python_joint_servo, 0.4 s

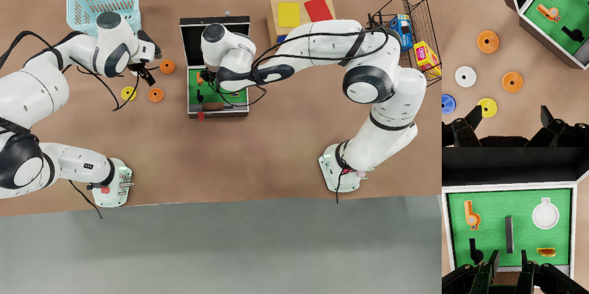R joints 28 26 31 -105 -17 126 71, 347 8 150, -1 -1 -100, -6 -100 1, 37. L joints -16 -18 -16 -146 -5 129 25, 363 309 214, 0 0 -100, -79 -61 0, 89. Camera -156 16 1217, 20 0 -98, -6 -100 -1
right.servo_j([0.496, 0.451, 0.545, -1.825, -0.303, 2.205, 1.236])
right.gripper.move(0.037)
left.servo_j([-0.280, -0.306, -0.273, -2.555, -0.093, 2.258, 0.440])
left.gripper.move(0.089)

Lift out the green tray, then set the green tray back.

right.servo_j([0.506, 0.570, 0.504, -1.779, -0.369, 2.271, 1.212])
right.gripper.move(0.036)
